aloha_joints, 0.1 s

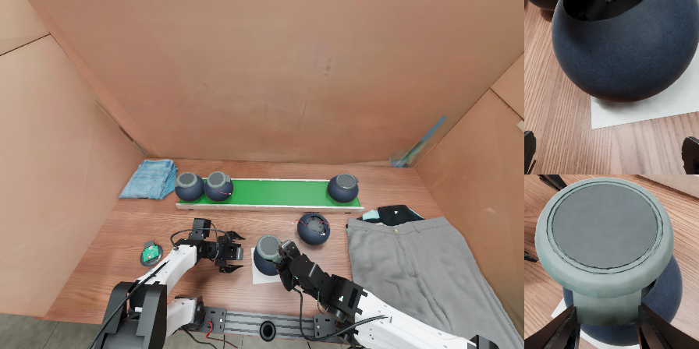R joints 60 47 26 -21 11 17, 165 -29 144, 54 54 -64, 64 -76 -9, 38. L joints 0 73 26 -25 51 88, 210 116 81, 20 -77 -60, -96 -2 -29, 93. Camera -46 13 850, 64 5 -76, 6 -100 -1
[0.007, 1.267, 0.459, -0.437, 0.883, 1.528, 0.99, 1.042, 0.813, 0.455, -0.365, 0.184, 0.298, 0.40]

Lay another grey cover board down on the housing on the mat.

[-0.014, 1.339, 0.489, -0.451, 0.867, 1.487, 1.00, 1.082, 0.838, 0.411, -0.327, 0.284, 0.296, 0.25]
